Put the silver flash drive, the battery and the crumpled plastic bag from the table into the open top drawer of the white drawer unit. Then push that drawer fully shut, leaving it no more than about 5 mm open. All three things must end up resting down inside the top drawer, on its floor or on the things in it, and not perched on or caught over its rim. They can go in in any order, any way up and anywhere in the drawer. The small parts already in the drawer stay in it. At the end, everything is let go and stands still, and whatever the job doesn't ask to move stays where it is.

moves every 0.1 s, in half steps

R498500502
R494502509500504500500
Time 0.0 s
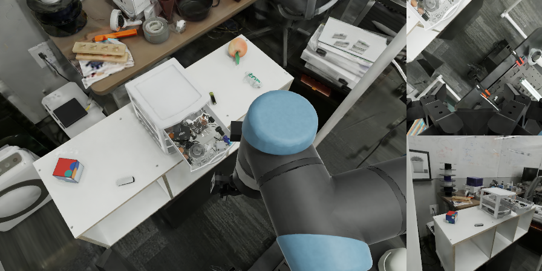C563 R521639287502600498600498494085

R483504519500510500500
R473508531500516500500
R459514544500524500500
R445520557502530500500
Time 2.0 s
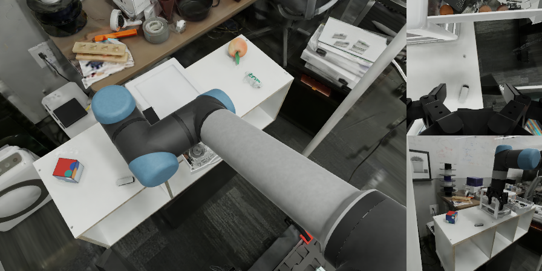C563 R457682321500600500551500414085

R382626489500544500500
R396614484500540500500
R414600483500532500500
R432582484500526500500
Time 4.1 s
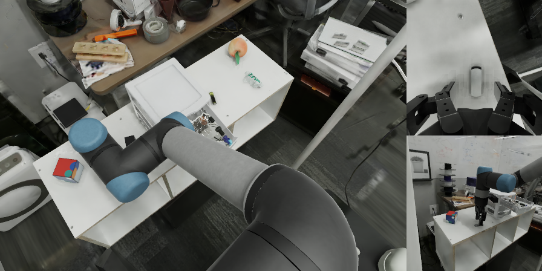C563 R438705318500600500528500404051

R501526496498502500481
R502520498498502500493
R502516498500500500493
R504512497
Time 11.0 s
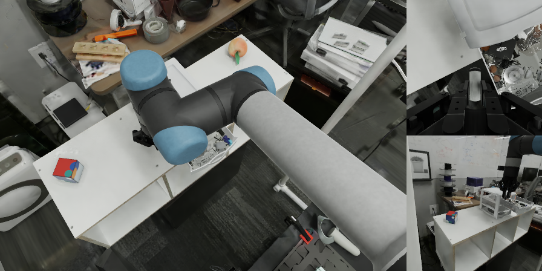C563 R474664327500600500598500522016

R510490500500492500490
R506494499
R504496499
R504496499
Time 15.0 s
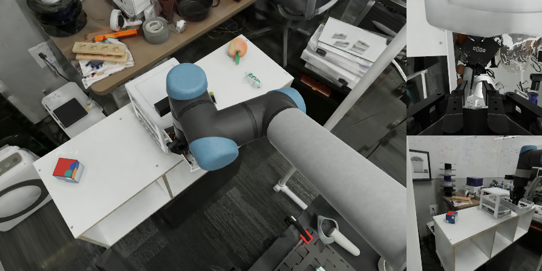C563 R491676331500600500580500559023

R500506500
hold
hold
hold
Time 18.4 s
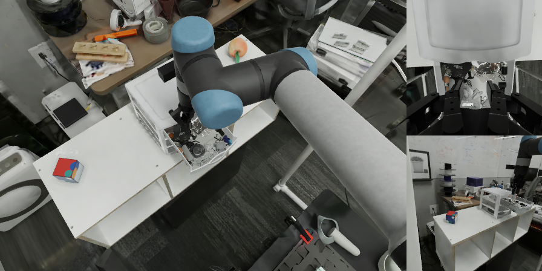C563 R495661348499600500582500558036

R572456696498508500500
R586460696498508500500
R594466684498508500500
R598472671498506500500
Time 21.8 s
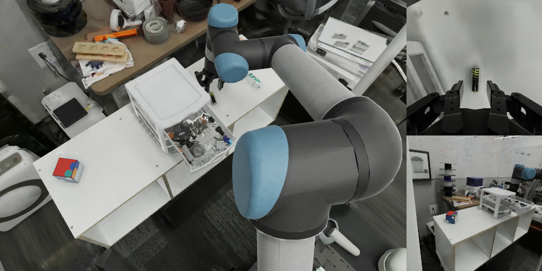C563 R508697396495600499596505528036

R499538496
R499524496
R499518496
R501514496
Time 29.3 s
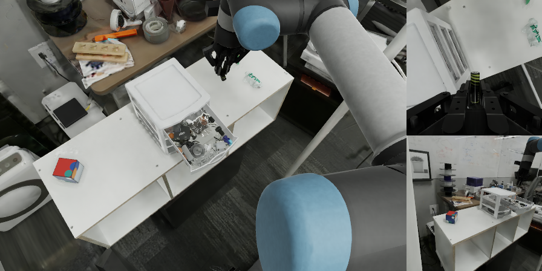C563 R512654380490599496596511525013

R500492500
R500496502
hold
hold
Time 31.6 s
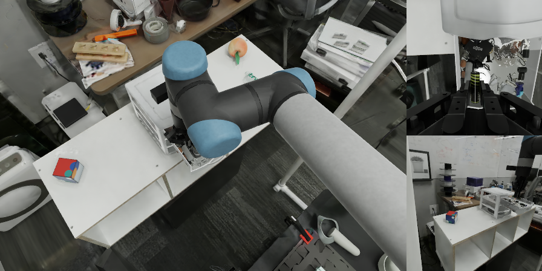C563 R491663331500600500581500559013

R497502496
hold
hold
hold
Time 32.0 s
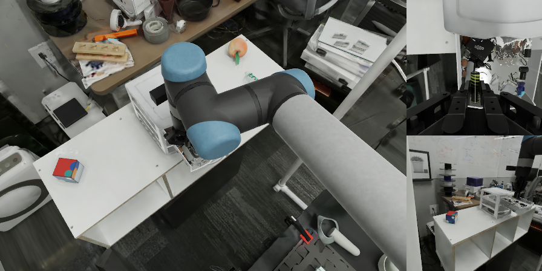C563 R491664330500600500580500560013

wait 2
R500512502
R500524502
R500536502
R502544502
R502550500
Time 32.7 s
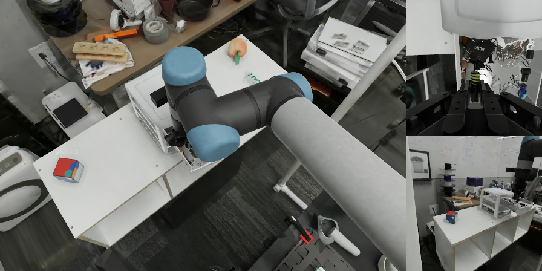C563 R491667331500600500580500560013

R502552500
R502552500
R502550500
R502546500
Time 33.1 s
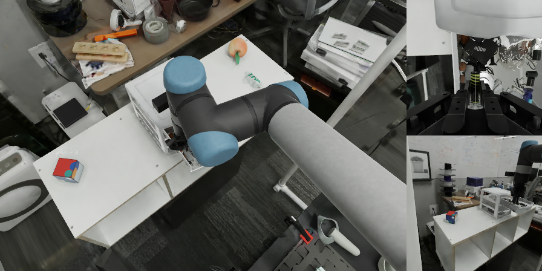C563 R491672331500600500580500560013

R502536500
R502528500
R502518500500500500514
R502512500500500500506
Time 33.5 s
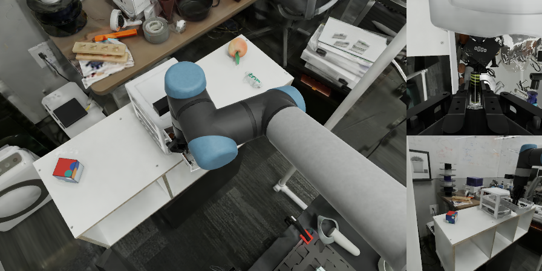C563 R491675330500600500580500560013

R502508500500500500506
R502506500500500500506
R502506500
R502504500
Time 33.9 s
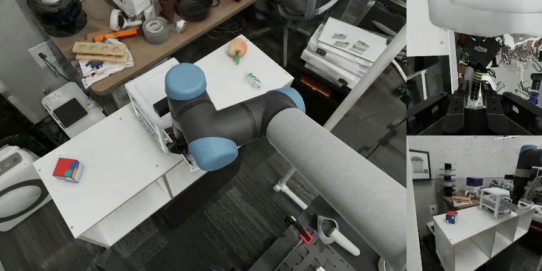C563 R491676330500600500580500560019

hold
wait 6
R498486500
R498474500
R498462502
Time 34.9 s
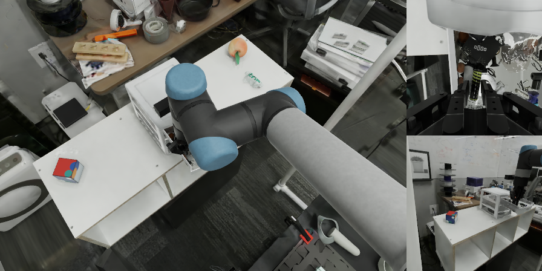C563 R491676330500600500580500560019

R498454502
R498448502
R498454502
R498458502500500500540
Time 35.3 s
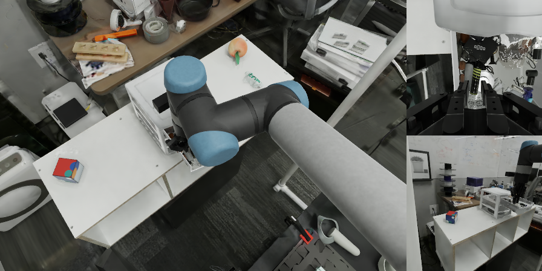C563 R491671330500600499580500560019

R498462502500500500540
R498472502500500500540
R498478502502500502540
R498484502502500502531
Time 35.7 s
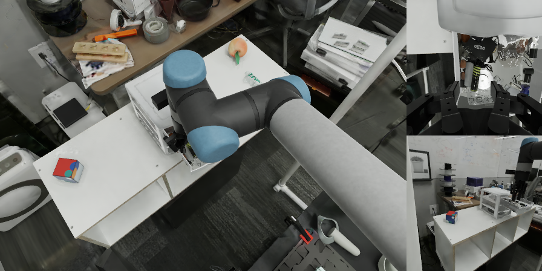C563 R491668330501600499580500560053

R498488502502500502517
R498490502
R498490502
R498492502
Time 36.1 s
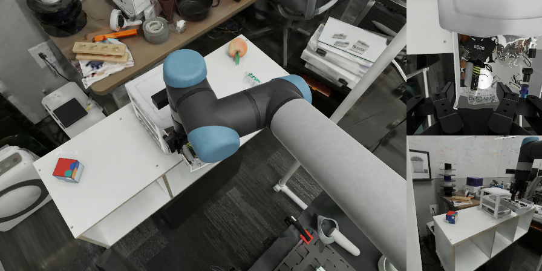C563 R491668330500600499580500560064

R498492502
R498496500
hold
hold
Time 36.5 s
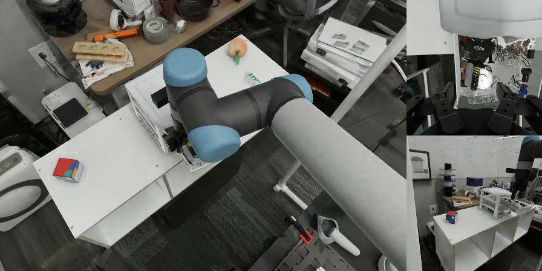C563 R491667331500600500580500560064

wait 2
R522490543
R578464636
R642442722
R634450701
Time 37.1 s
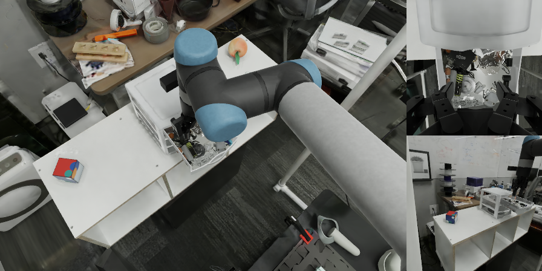C563 R498663343500600500580500560064

R640454690
R602472628
R567484579
R540494543
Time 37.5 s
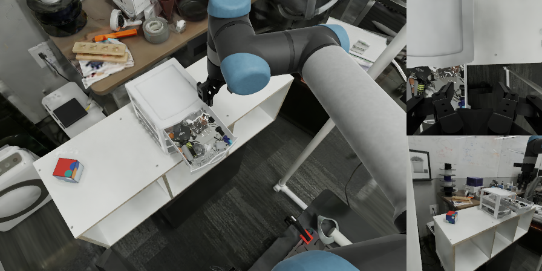C563 R511658361500600500580500560064

R520500521
R510504510
R505506505
R502506502
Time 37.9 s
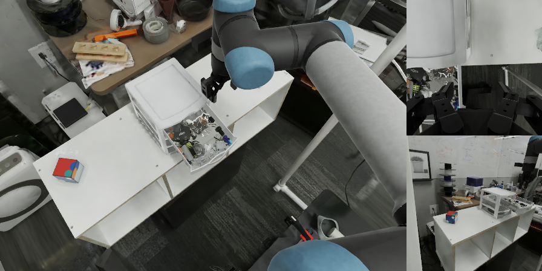C563 R513658363500600500580500560064

R502506500
hold
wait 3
R509514525
R538550589500502500500
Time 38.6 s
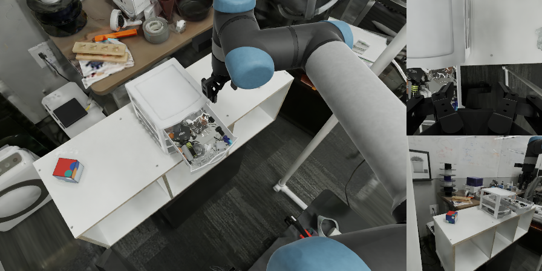C563 R514659364500600500580500560064

R584602672
R578594661
R622644714500504500500
R599614663
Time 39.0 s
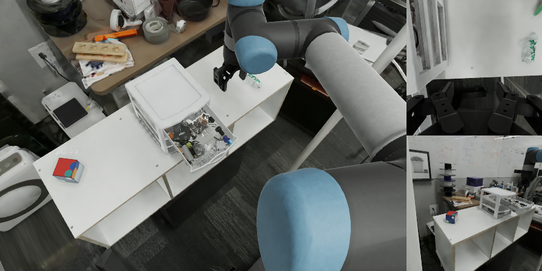C563 R522669381500600499581500559064

R634654691502504500500
R607620641
R627644650502504500500
R614628624
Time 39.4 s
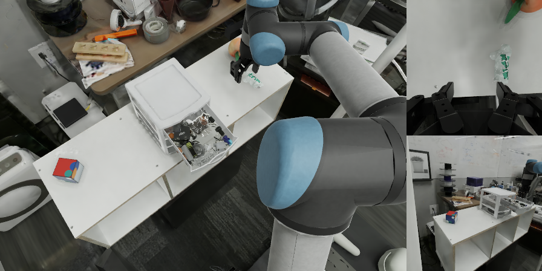C563 R537688403500600500582500558064

R588598592
R560564560
R532534533
R517516517
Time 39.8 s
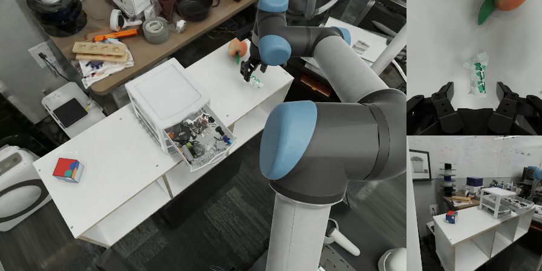C563 R546697411500600500582500557064

R508506511
R505502507
R503498506
hold
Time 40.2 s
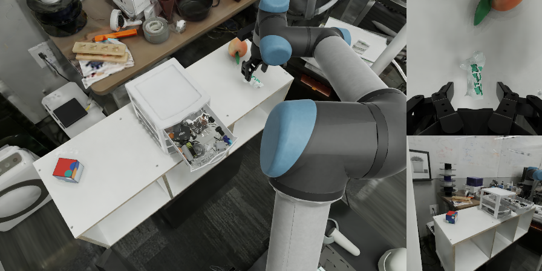C563 R547698412500600500582500557064

hold
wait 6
R497512496500502500500
R497524496
R497536496500506500500
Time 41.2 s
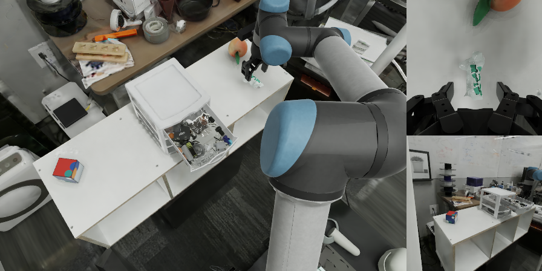C563 R547698413500600500582500557064

R499544496500506500500
R499548496498508500500
R499548494498506500500
R499546494498506500500
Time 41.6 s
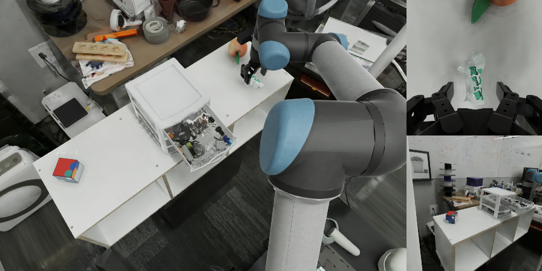C563 R547703412500600500584500554064

R497542494
R497534496
R497526496
R500520498
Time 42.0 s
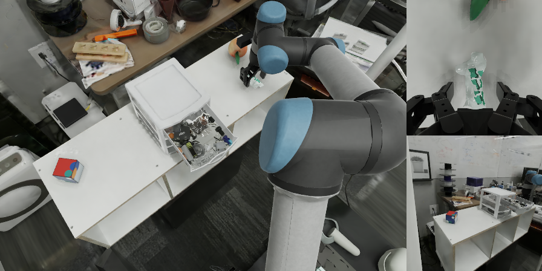C563 R547706412500600500585500553064

R497516496
R497514496
R497512496500502500460
R498510498500502500460
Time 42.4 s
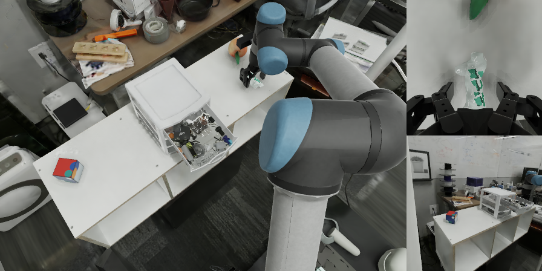C563 R547707412500600500585500553064

R498508498500502500460
R498508498
R499508496500500500460
R499508496498500500464
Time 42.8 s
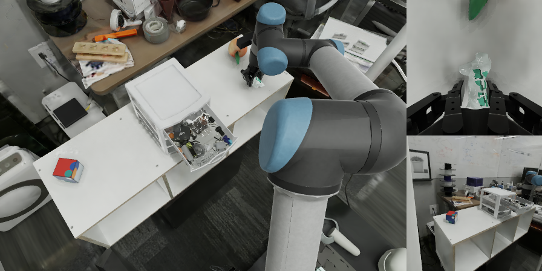C563 R547707412500600500585500552032

R499508496498500500468
R499506496498500500468
R499506496498500500468
R499506496
R499506496
R499506496
R499506496
R499494496
R499482496
R499470496
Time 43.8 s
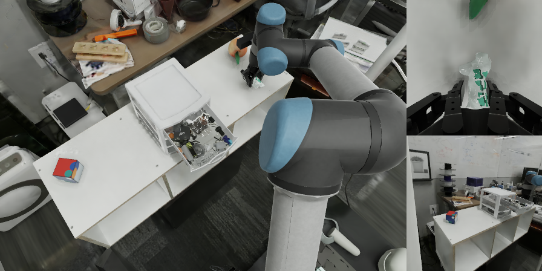C563 R547707412500600500585500552032

R500460498
R498450500
R498454502
R499464504
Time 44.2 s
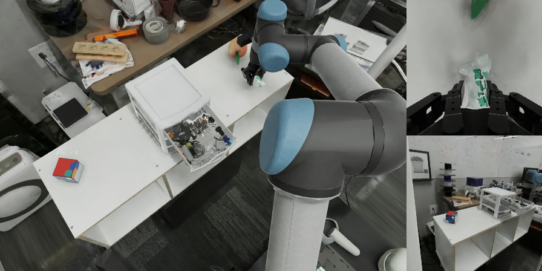C563 R547704411500600499585501552032

R499472504
R499478504
R499482504
R499484504
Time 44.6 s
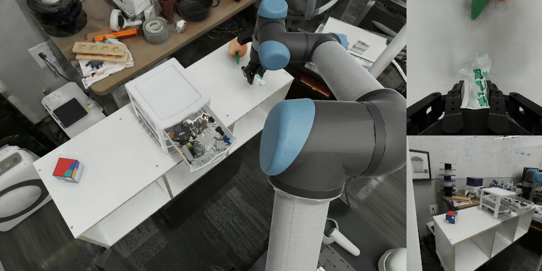C563 R547703411500600499585501552032

R499486504
R499490504
R498494502
hold
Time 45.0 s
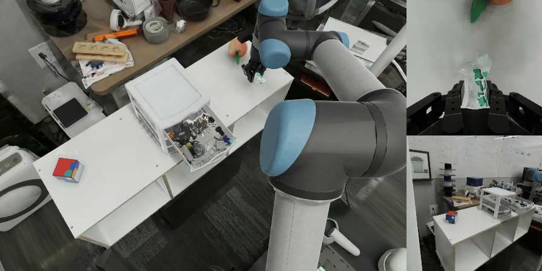C563 R547701412500600500585500552032

hold
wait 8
R494486489500494500490
R474442458500478500490
R447382412500456500490
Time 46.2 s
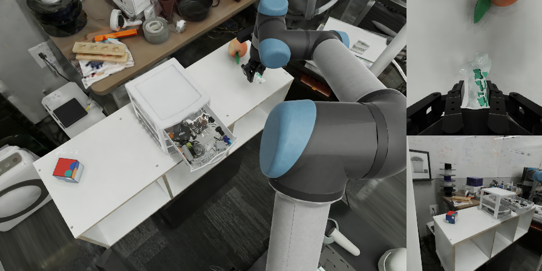C563 R546700411500600500585500553032

R423322355500434500490
R432344370500442500490
R422320329500428500490
R419314297500420500490
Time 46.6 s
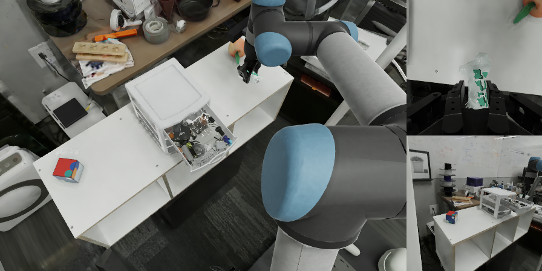C563 R537679394500600500567500575032

R437352331500436500490
R437354310500432500490
R446374317500436500490
R457398339500444500490
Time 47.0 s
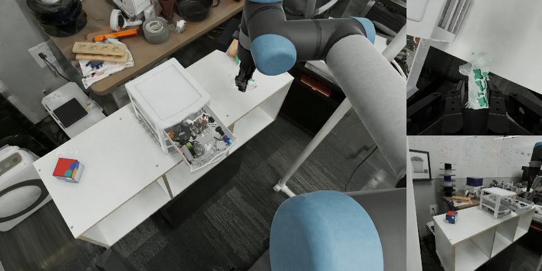C563 R529662375500600500546500589032

R470430381500460500490
R483458426500476500490
R493478459500488500490
R496490478500494500490
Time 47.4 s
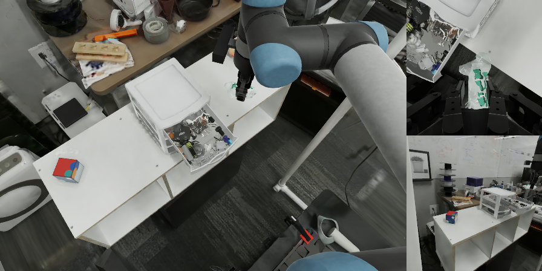C563 R526654361500600500530500595032

R498496488
R499498494
R499498496
hold
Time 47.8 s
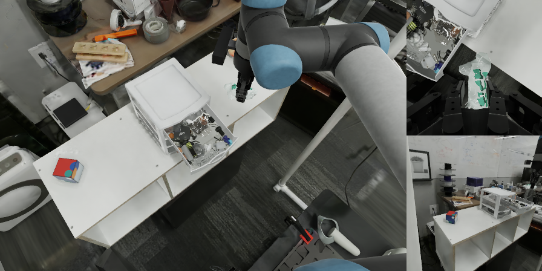C563 R526653360500600500529500596032

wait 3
R468518479500484500490
R399554425500446500490
R339590364500408500490
R355582374500416500490
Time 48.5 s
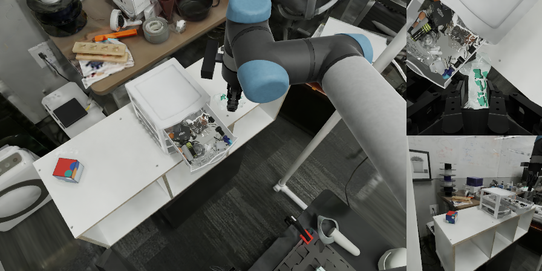C563 R516658353500600500512500599032

R365578372500418500490
R411554411500444500490
R445534441500464500490
R470518469500480500490
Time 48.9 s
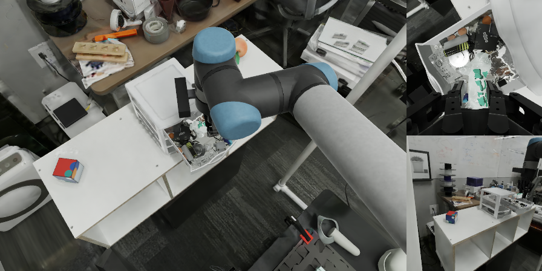C563 R503666341500600500485500599032

R485508484500490500490
R495504493
hold
hold
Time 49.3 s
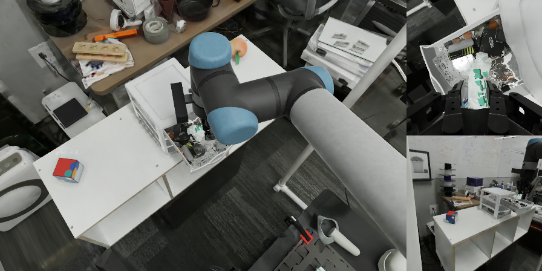C563 R502667339500600500482500598032

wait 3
R500510502
R500522502
R500534502
R500544502
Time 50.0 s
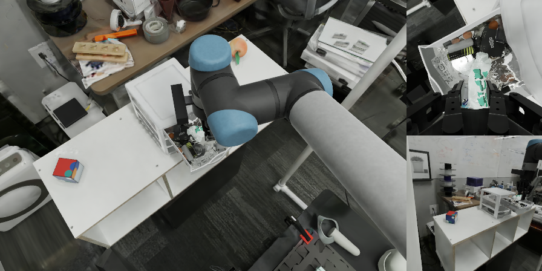C563 R502668339500600500481500598032

R500550502
R500550500
R500548500
R500540500
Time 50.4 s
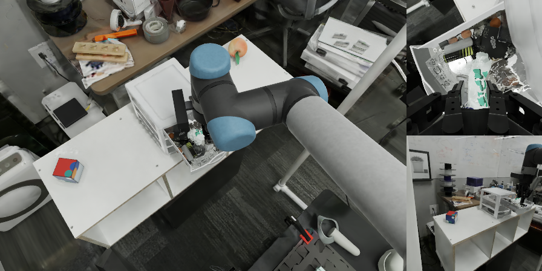C563 R502673339500600500481500598032

R500530500
R500522500500502500520
R500514500500502500520
R500510500500500500520
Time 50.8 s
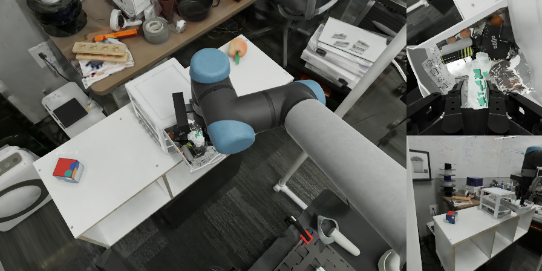C563 R502676339500600501482499598034

R500508500498500498520
R502506500498500498516
R502506500
hold
